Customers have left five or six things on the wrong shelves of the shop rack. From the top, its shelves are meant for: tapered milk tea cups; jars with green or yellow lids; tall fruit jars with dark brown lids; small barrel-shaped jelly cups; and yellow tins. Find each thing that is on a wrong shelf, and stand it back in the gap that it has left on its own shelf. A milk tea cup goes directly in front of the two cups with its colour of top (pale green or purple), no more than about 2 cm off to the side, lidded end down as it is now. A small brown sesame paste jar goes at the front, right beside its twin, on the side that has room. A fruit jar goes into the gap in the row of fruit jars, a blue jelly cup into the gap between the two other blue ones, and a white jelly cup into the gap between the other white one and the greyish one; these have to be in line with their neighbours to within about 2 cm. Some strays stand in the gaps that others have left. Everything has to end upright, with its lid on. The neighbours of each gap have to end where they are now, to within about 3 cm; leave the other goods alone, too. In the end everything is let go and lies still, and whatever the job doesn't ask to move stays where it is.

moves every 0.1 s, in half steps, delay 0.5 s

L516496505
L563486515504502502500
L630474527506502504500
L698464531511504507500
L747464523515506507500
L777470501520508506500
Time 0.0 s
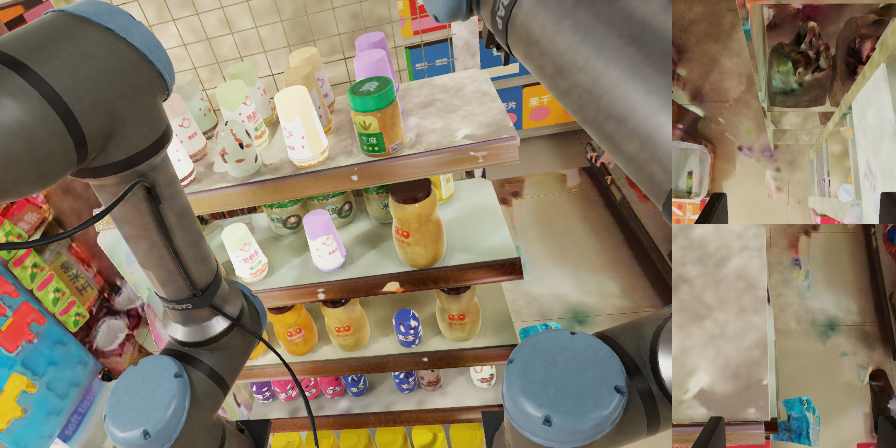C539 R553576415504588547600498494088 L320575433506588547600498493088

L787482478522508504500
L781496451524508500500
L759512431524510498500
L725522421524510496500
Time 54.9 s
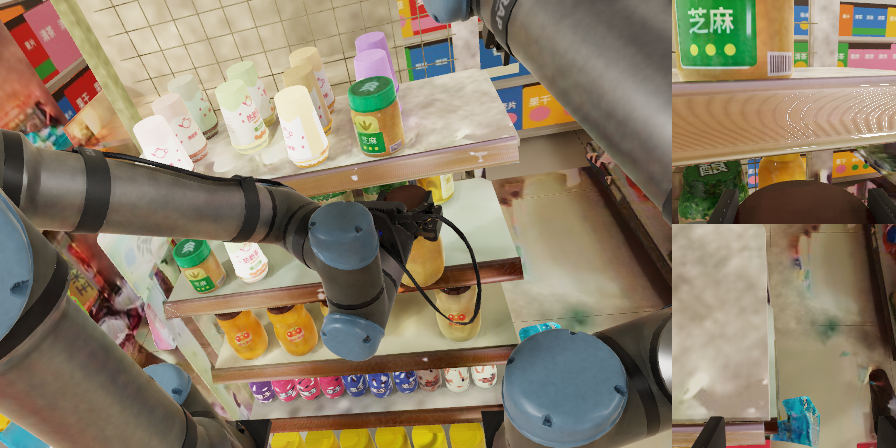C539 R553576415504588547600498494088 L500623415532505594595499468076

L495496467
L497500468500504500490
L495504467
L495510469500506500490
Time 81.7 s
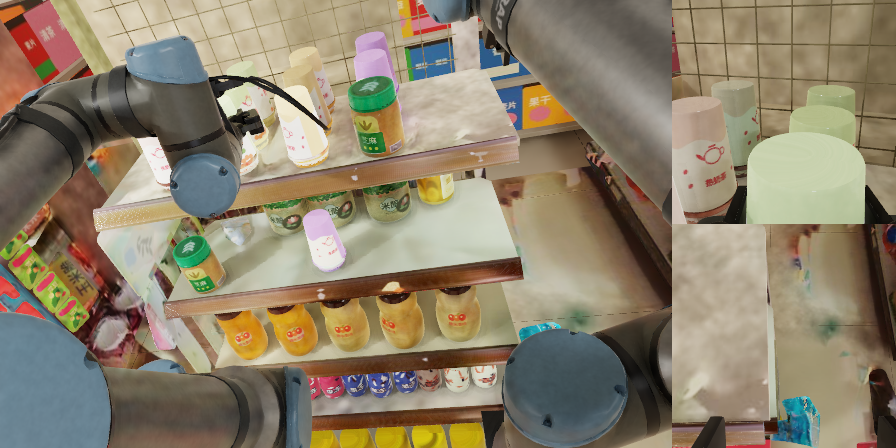C539 R553576415504588547600498494088 L428581436479518596598500521063

L500508504
L500508504
L500508504
L500506502
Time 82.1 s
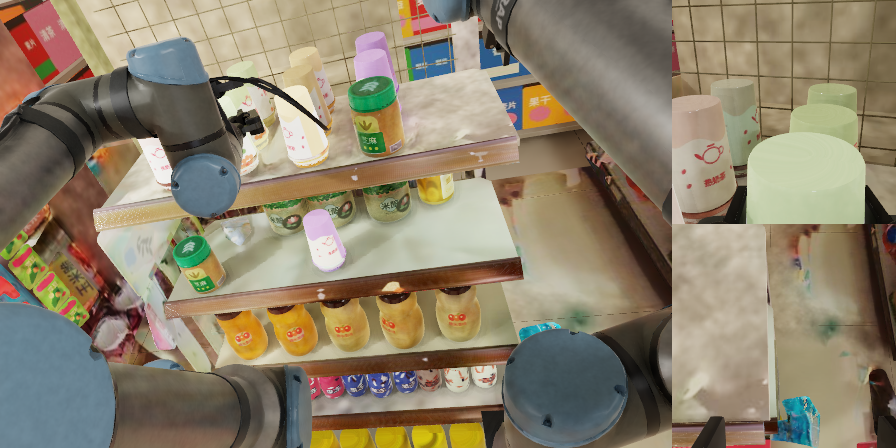C539 R553576415504588547600498494088 L427582437479518596598500521063

L500508502
L500508502
L500510502
L500508502
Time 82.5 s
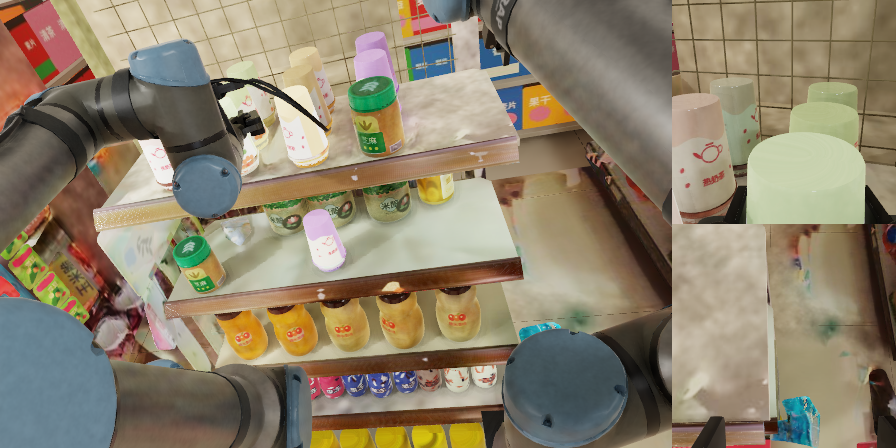C539 R553576415504588547600498494088 L427583437479517596598500521063

L500508502
L500506502
L500508502
L500506502500500502516
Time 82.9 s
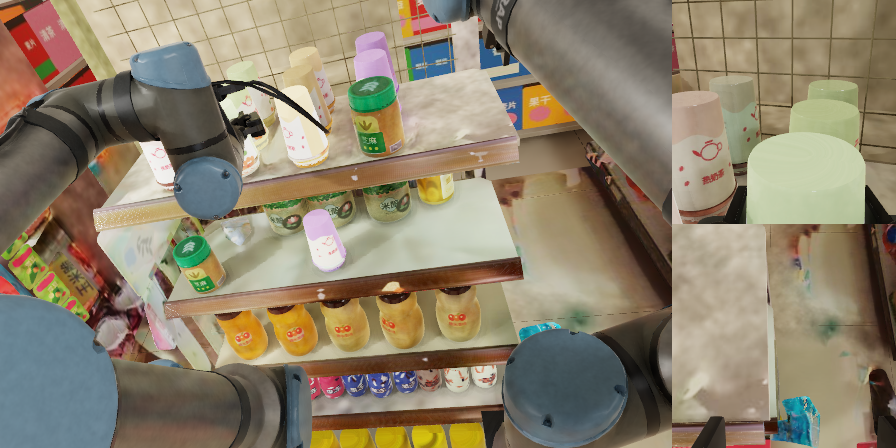C539 R553576415504588547600498494088 L427583437479517596598500521063

L500504502500500502516
L500502500500500500516
L500504500500500500511
hold
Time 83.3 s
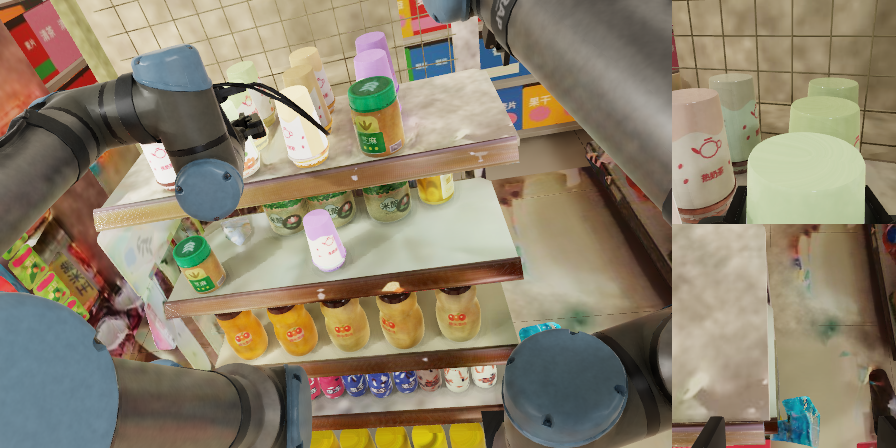C539 R553576415504588547600498494088 L427584438479517596598500521063

hold
hold
hold
hold
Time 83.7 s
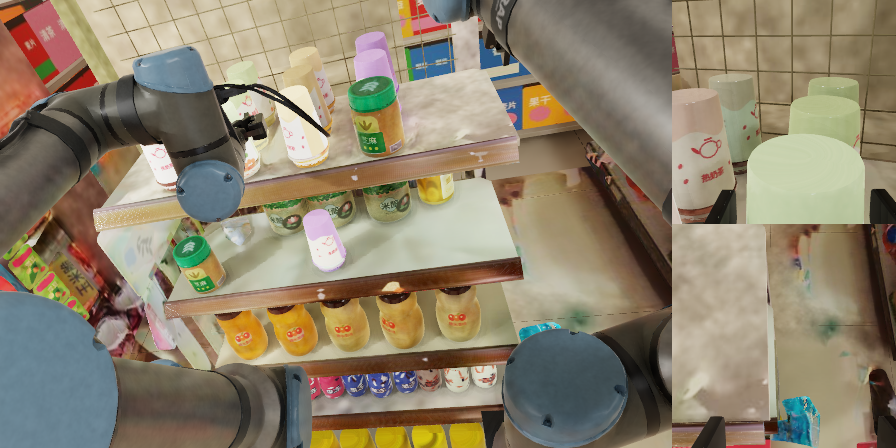C539 R553576415504588547600498494088 L427584438479517596598500521079

hold
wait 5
L503490486
L506478470
L513458443
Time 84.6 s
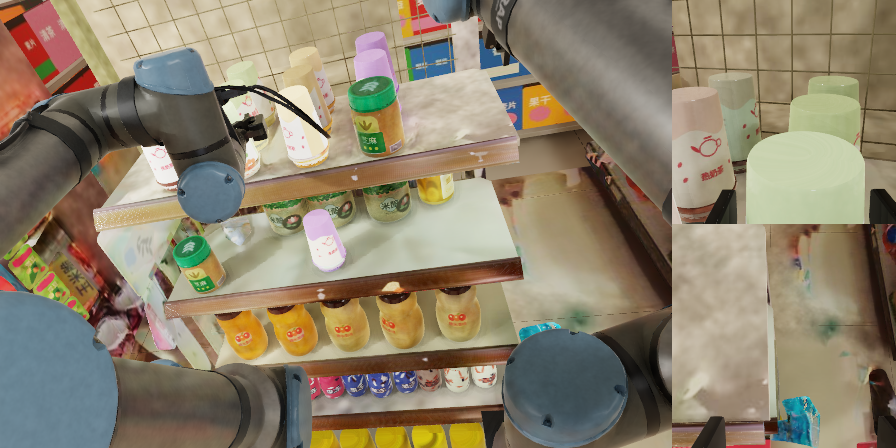C539 R553576415504588547600498494088 L427585438479517596598500521079

L516444427
L527436422502502498509
L534434425502504498509
L539444443502506498509
L536452455504508498500
L524470474502506498500
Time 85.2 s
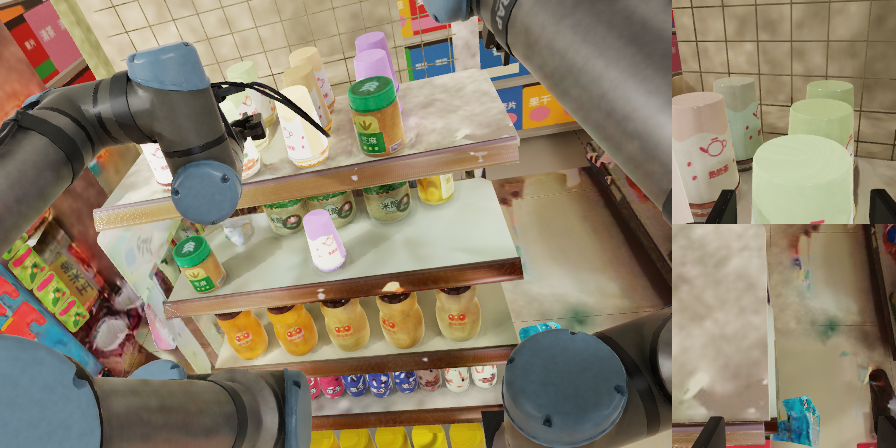C539 R553576415504588547600498494088 L429579429479517596598500521079

L515480483
L506490495
L502496498
hold
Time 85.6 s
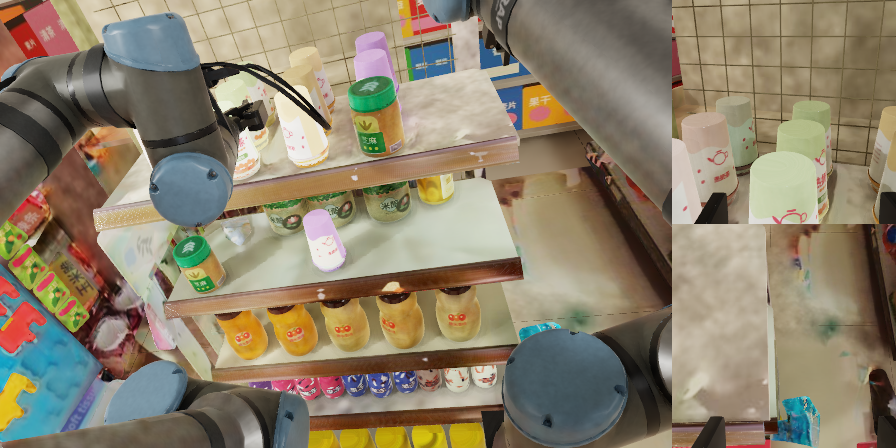C539 R553576415504588547600498494088 L435570419482517597598500518088

hold
hold
hold
L522504504500506498500
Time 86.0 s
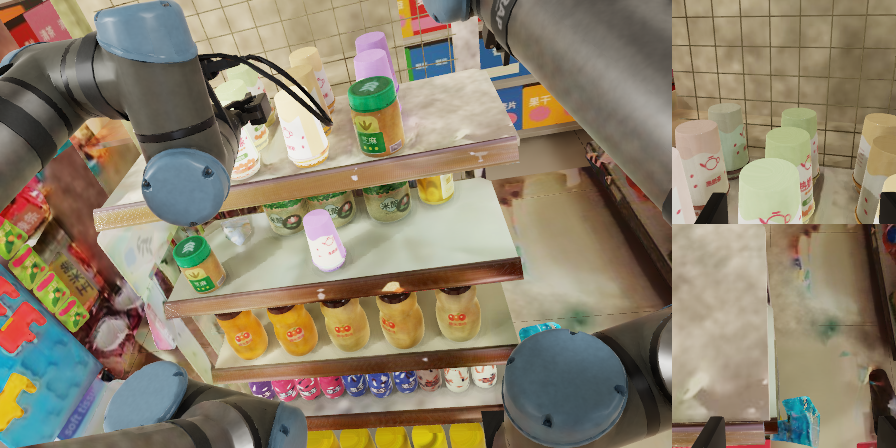C539 R553576415504588547600498494088 L437567416484516597599499516088

L577520515496518500500
L653544521492534499500
L714566512488546501500
L736578488486550503500
L716576466488544503500
L651556465492530503500
L572528480498514502500
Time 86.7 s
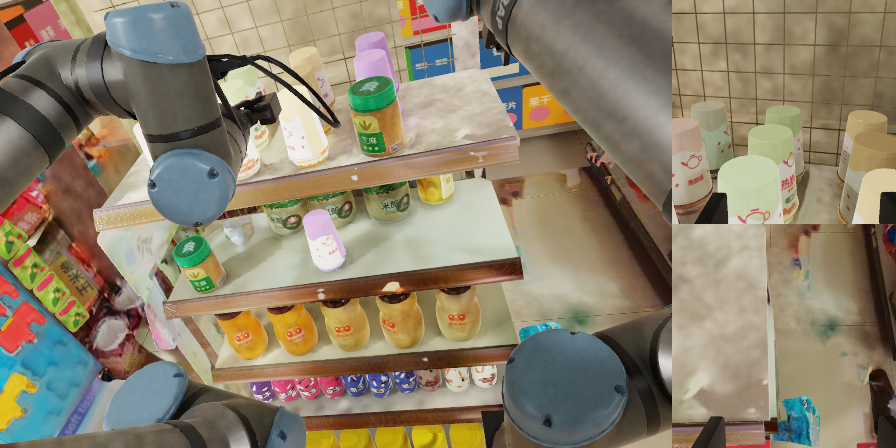C539 R553576415504588547600498494088 L445569418491517598600498510088

L518506496
hold
hold
hold
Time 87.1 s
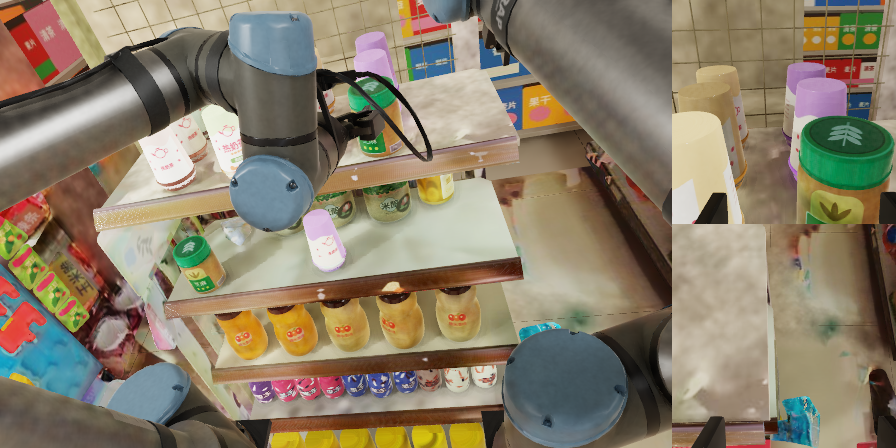C539 R553576415504588547600498494088 L484582415518525595598500482088

L503500512
L504500522502500498500
L507498533506500499500
L507496533508500497500
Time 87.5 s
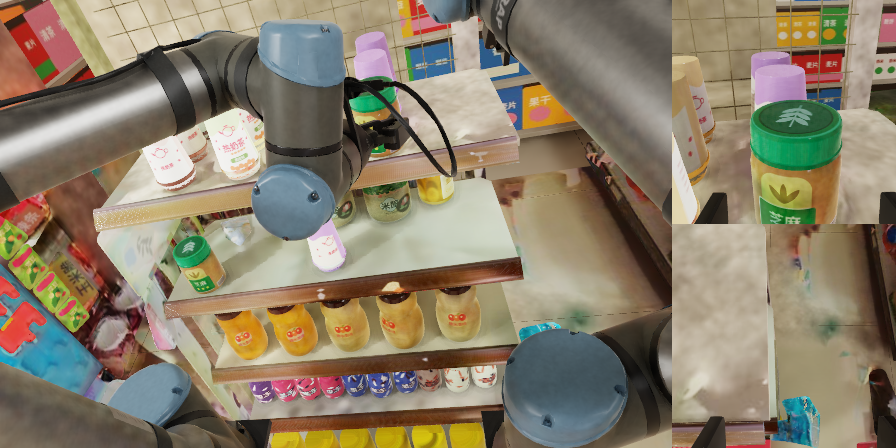C539 R553576415504588547600498494088 L490584414521526594598500478088

L507498533510500499500
L505498533510500497500
L505498533510500499500
L505498533508500499500
L507498533508500499500
L504500520506500499500
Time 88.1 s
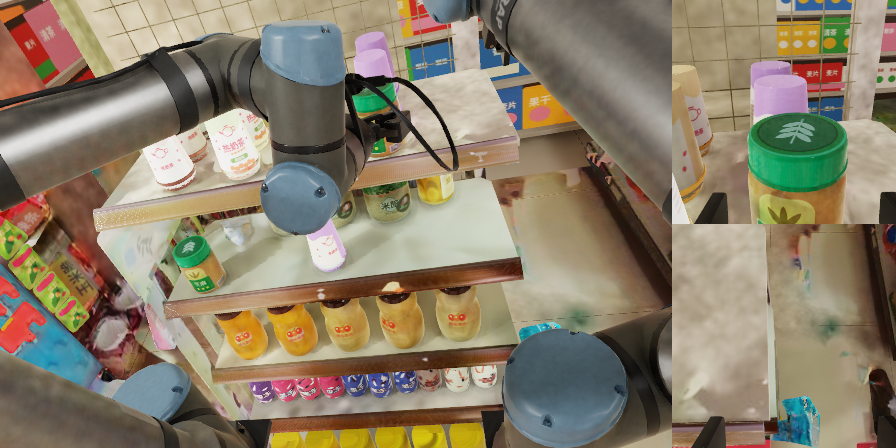C539 R553576415504588547600498494088 L491584419522522595598500478088

L504500520
L504500520502500500500
L504500522
L504500520
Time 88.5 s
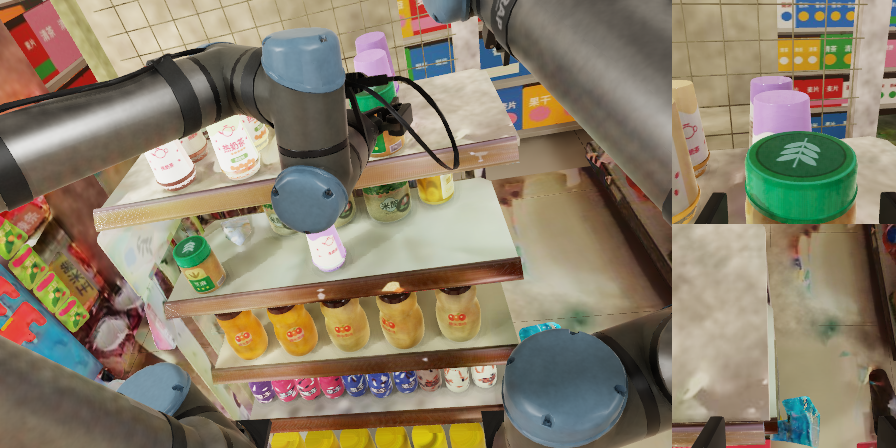C539 R553576415504588547600498494088 L492583425522516596598500478088

L504500518
L506498521
L504498518
L504498518
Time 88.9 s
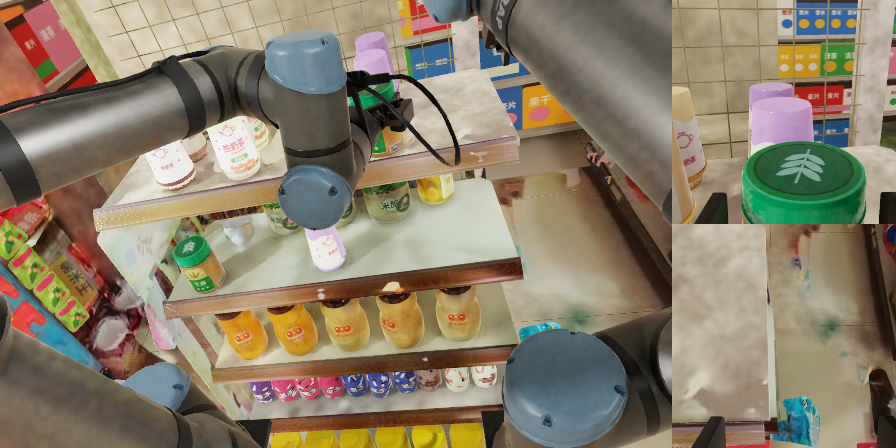C539 R553576415504588547600498494088 L492583429522513597598500478088

L505500516
L505500514
L503500512
L501498508
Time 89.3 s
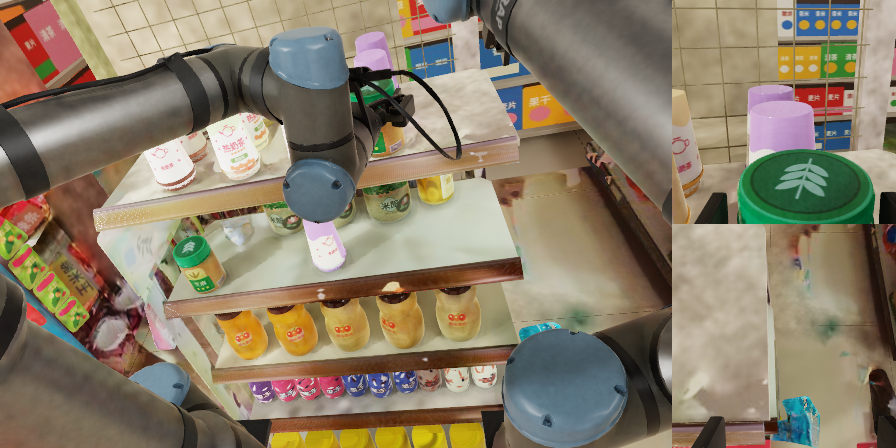C539 R553576415504588547600498494088 L493583432522513597598500478088

L501500508
L503500508
L503500508502500500460
L502498504502500500460
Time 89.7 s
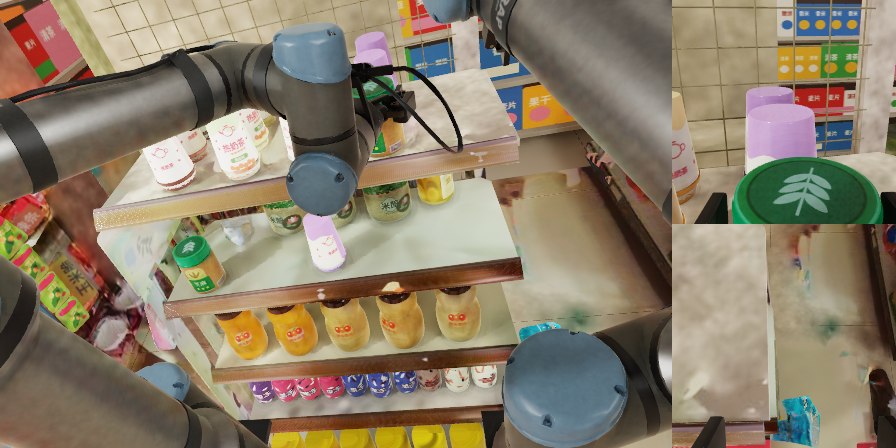C539 R553576415504588547600498494088 L494583435522513597598500478088

L500500500502500500460
L498502500500500500460
L498502500500500500460
L498502500498500500460
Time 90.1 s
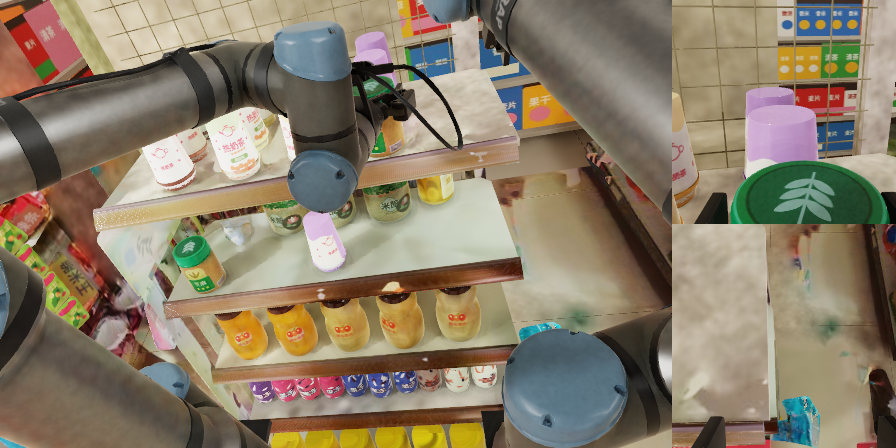C539 R553576415504588547600498494088 L494583436522513597598500478087

hold
hold
hold
hold
